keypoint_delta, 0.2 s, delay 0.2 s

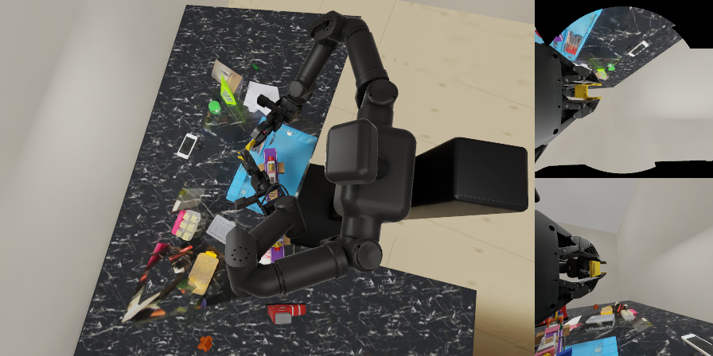R -56 997 342, -63 -26 -73, -9 96 -27, 50. L -95 973 280, -52 19 83, 9 -96 28, 39. Camera 1259, 0 98 19, 100 0 0

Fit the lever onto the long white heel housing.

R492496493501495500500504498 L500500500500506498501493502
